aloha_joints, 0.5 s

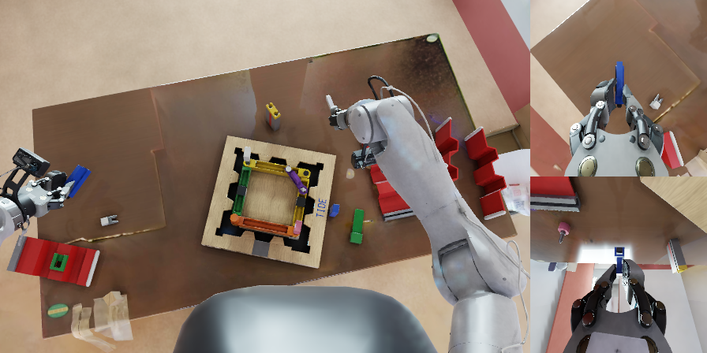R joints -24 -67 31 -60 145 -12 -61, 620 -157 103, 44 15 -89, -31 95 1, 10. L joints -7 -10 48 -75 14 -26 12, 421 507 91, 64 -33 -70, -46 -89 1, 10. Camera 190 16 1005, 28 1 -96, 4 -100 0
[-0.116, -0.179, 0.833, -1.317, 0.249, -0.453, 0.208, 0.08, -0.414, -1.171, 0.537, -1.046, 2.534, -0.217, -1.057, 0.08]

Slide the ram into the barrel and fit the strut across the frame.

[-0.165, -0.194, 0.818, -1.434, 0.372, -0.466, 0.179, 0.00, -0.456, -1.037, 0.533, -1.276, 2.572, -0.101, -1.102, 0.00]
